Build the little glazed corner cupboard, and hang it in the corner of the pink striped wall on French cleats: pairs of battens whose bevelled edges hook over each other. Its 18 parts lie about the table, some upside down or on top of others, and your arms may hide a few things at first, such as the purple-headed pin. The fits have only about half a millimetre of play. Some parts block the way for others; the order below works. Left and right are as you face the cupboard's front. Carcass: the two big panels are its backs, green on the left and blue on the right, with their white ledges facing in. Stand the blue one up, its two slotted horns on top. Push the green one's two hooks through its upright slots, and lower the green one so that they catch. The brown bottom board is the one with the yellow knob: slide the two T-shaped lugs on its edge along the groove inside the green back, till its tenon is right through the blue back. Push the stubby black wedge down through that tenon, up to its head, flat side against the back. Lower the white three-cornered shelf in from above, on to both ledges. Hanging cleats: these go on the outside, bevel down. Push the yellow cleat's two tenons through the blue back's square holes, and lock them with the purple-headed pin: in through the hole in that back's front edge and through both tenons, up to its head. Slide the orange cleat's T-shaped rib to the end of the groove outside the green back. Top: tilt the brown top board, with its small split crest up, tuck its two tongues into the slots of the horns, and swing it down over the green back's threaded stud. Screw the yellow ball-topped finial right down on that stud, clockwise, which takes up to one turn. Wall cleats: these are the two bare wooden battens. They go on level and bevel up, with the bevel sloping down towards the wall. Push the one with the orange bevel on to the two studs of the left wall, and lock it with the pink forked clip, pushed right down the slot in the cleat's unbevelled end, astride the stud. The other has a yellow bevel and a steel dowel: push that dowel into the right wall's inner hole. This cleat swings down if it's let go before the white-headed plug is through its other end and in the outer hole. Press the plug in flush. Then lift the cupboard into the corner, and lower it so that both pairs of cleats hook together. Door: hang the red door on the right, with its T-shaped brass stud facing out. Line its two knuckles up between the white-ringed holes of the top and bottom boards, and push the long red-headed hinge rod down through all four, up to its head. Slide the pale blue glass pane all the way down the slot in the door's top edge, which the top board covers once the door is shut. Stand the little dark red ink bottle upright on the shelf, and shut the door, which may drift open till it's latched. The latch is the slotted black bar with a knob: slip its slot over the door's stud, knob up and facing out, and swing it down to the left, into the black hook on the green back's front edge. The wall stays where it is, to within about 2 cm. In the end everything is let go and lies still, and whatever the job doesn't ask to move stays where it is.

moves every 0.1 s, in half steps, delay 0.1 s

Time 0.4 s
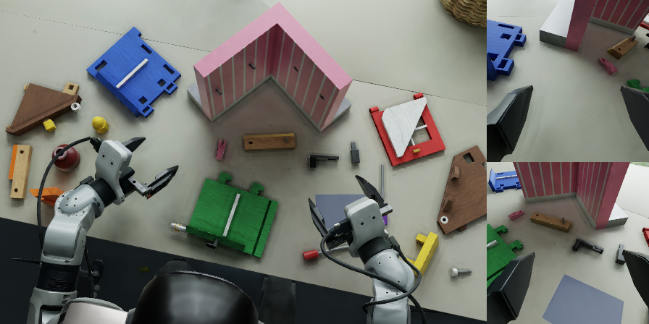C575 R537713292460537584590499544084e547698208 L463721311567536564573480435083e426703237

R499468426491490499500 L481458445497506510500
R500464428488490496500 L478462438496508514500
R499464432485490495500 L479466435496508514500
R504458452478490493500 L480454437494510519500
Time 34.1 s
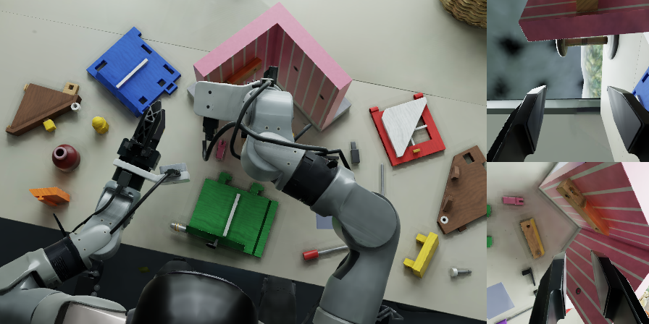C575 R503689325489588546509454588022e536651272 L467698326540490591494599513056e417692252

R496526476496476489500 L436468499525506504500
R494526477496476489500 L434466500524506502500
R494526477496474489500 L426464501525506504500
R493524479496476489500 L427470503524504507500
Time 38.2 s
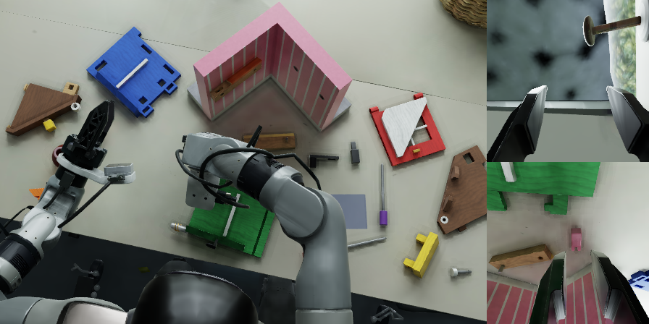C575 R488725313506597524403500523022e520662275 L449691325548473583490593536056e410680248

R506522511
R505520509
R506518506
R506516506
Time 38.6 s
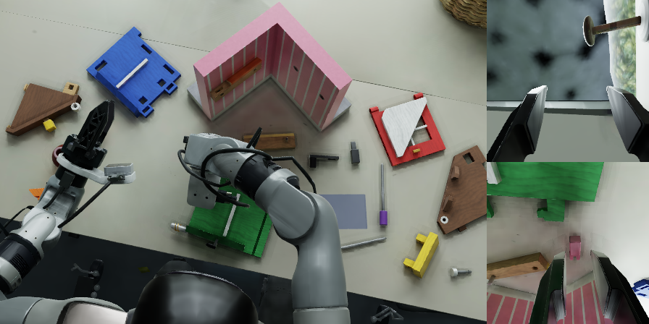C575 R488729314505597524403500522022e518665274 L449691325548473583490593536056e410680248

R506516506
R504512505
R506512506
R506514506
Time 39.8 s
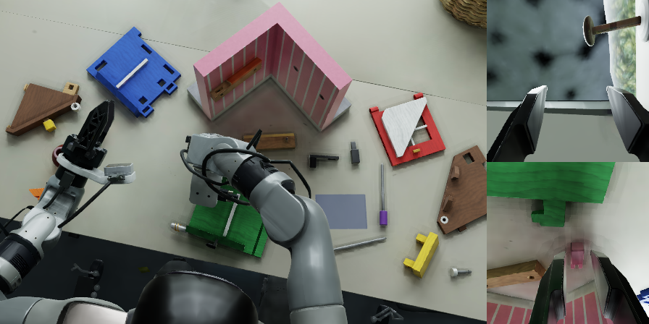C575 R489733315506597524403500522022e516668274 L449691325548473583490593536056e410680248

R502500499500498500478
R500500500500498500478
R500500500500498500489
R500500500500500500490
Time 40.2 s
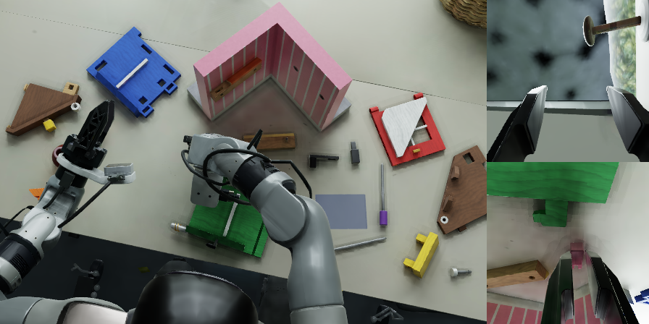C575 R489733315505597524402500522011e516668274 L449691325548473583490593536056e410680248

R500500500500500500490
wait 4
R500486500
R500474500
R498454501498506507490
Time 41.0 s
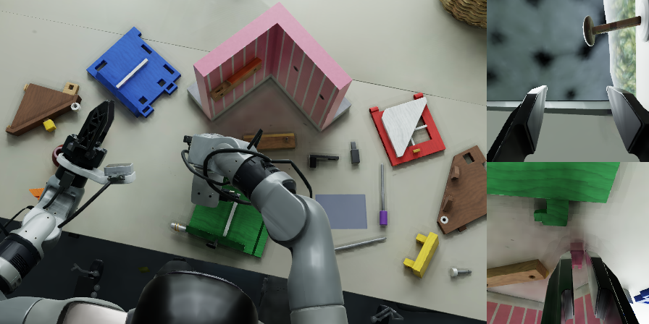C575 R490731315506597525402501521011e517667274 L449691325548473583490593536056e410680248

R494444502497512516490
R494452502494520525490
R490464501492524532490
R491470503491528535490
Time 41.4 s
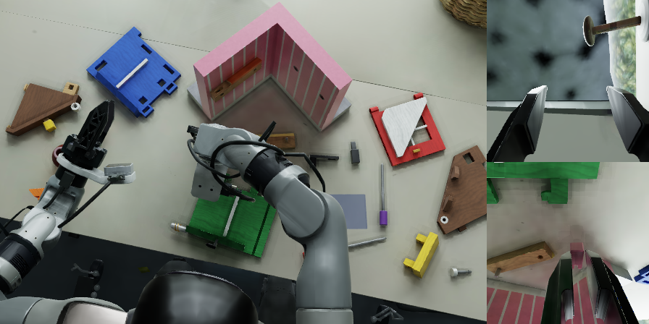C575 R490724316498597522405491531011e522663275 L449691325548473583490593536056e410680248

R492472503492530537490
R494474500492530537490
R492472501492530537490
R489472500492528537490
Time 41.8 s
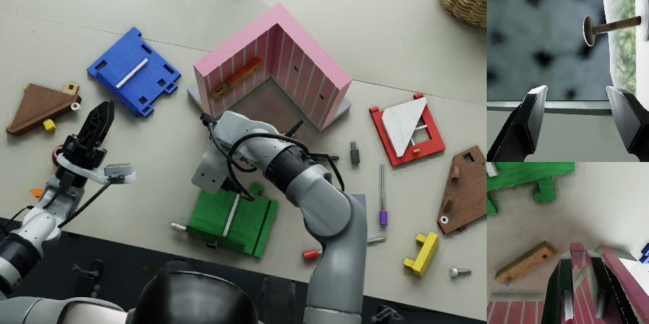C575 R491721317486597519414479546011e528662274 L449691325548473583490593536056e410680248

R489470500492528539490
R492470501492528539490
R491468499492528539490
R492466501492530539490
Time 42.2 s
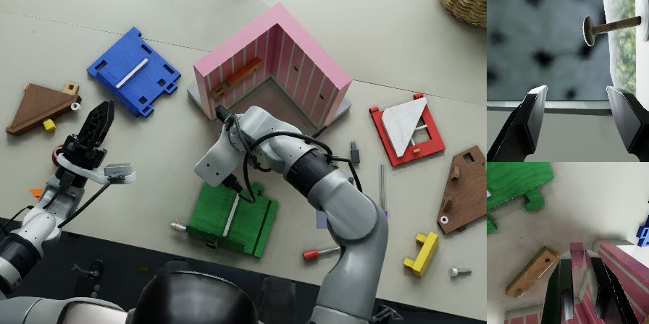C575 R492718317471594519429466562011e535663273 L449691325548473583490593536056e410680248

R492466501494530538490
R489464500494528538490
R489464500494528538490
R490462501494528538490
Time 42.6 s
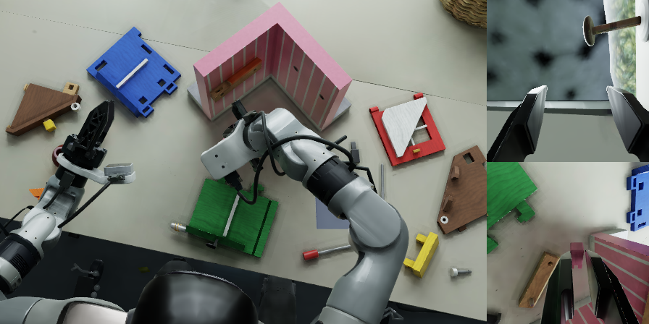C575 R493714317457588521450457575011e542664270 L449691325548473583490593536056e410680248

R490462501494528538490
R491460503494528538490
R491460505494528538490
R492460507494528538490
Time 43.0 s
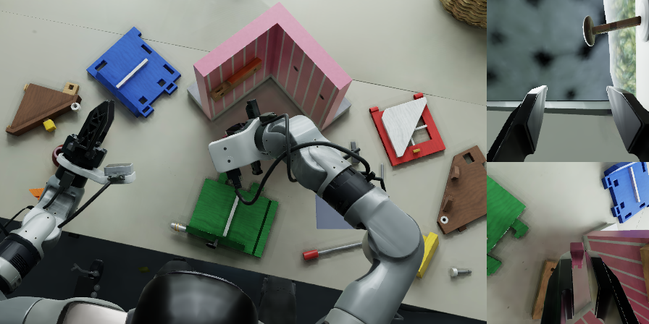C575 R493711317445579526473453584011e547665267 L449691325548473583490593536056e410680248

R494458506495530540490
R494458508495530540490
R494456508496530537490
R493456511496528537490
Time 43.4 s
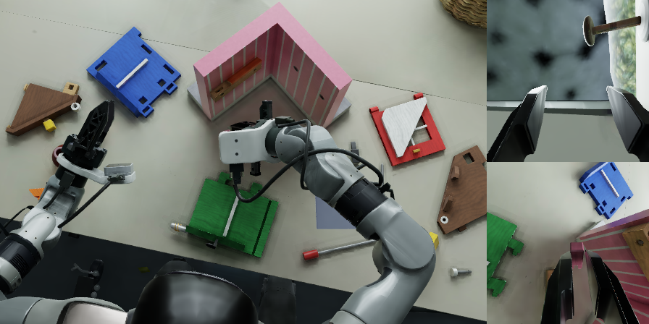C575 R494707317436569534499454589011e551668264 L449691325548473583490593536056e410680248

R495456510496528537490
R494456513496528537490
R495454515496530537490
R495454517496530537490e506526487
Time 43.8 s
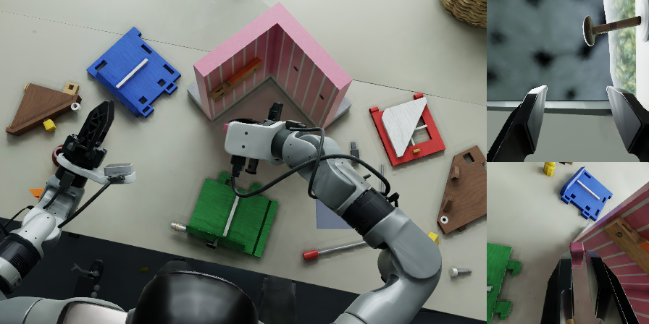C575 R493702319430556545526461589011e554671261 L449691325548473583490593536056e410680248

R497456516496530537490e504528488
R497454520498530537490
R495450521498528537490
R493452522496528537490
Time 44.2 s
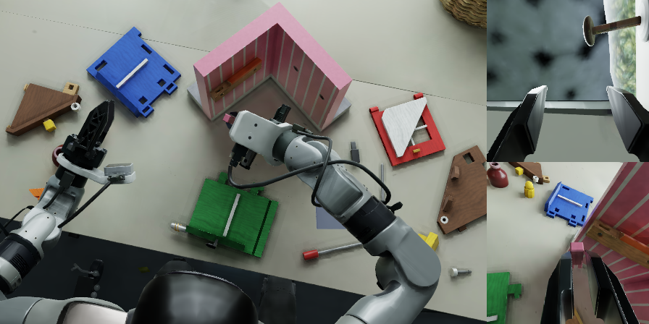C575 R494699321430546554546471584011e554675259 L449691325548473583490593536056e410680248

R493454524496528537490
R494456525496530537490
R495456527496530537490
R494456530496530537490
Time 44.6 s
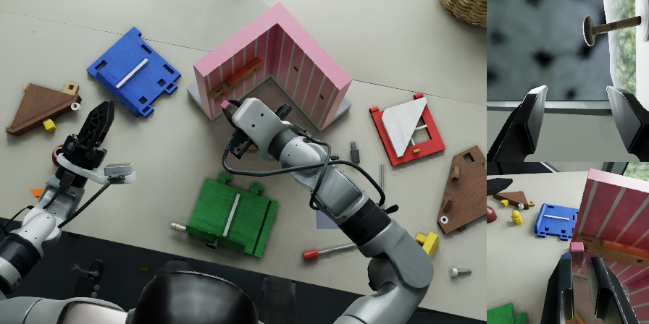C575 R493695325433535565565485575011e552678259 L449691325548473583490593536056e410680248

R494456532496528537490
R495470529499520526490
R497482522501510515490
R496490518505504507490
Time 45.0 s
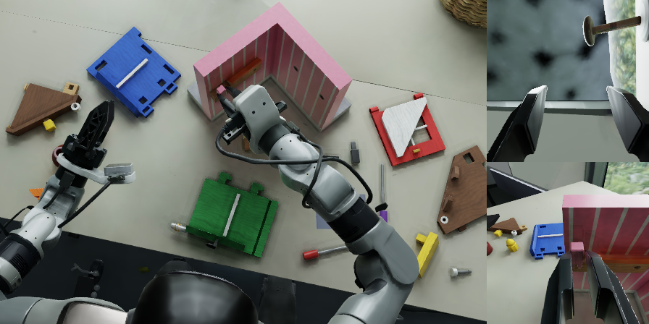C575 R491691330437527573576499565011e549682260 L449691325548473583490593536056e410680248

R493490515504502505490
R490490514506502504490
R492490513
R495488510
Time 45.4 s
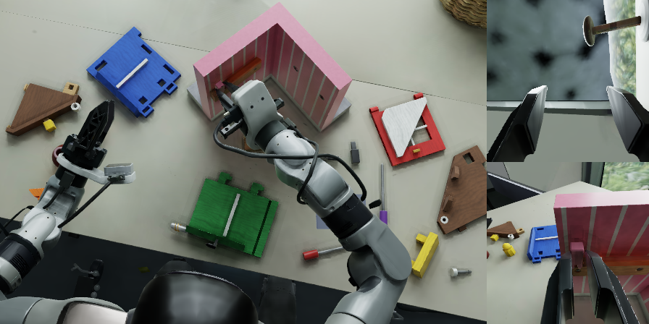C575 R490692333438525574577502564011e547683261 L449691325548473583490593536056e410680248

R495488504
R498488501
R498488501
R498488501
R498488501
R498488501
R498488501
